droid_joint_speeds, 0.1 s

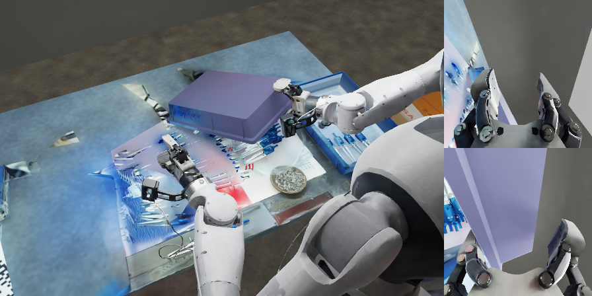R joints -7 -44 -22 -115 -94 10 48, 529 -65 186, 89 38 -26, 25 7 97, 110. L joints 97 -31 -67 -116 -41 -13 38, 502 343 254, 99 4 13, -13 -9 99, 63. Camera -115 581 1017, 53 -36 -77, -56 -83 0

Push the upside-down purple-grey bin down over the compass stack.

[-0.23, -0.02, 0.08, 0.04, -0.16, -0.02, 0.07, 0.13, 0.00, 0.00, 0.00, 0.00, 0.00, 0.00, 0.00, 0.50]
